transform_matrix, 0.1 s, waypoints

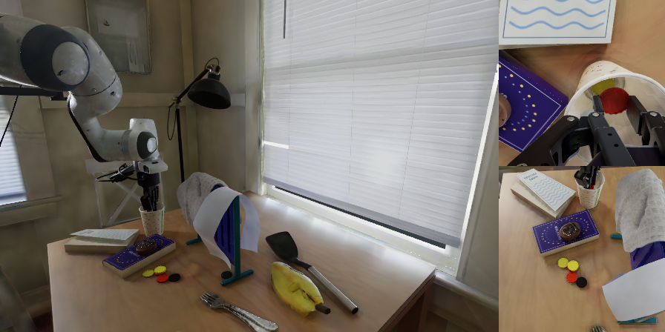R 578 382 81, 1 0 -100, 67 74 0, 30. Camera 192 -506 481, 69 69 -24, 71 -71 -1
matrix: -0.744 0.668 0.006 0.578 0.668 0.744 -0.001 0.382 -0.005 0.004 -1.000 0.081; gripper: 0.030

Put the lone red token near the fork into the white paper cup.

matrix: -0.744 0.668 0.002 0.577 0.668 0.744 -0.003 0.382 -0.004 -0.001 -1.000 0.082; gripper: 0.005
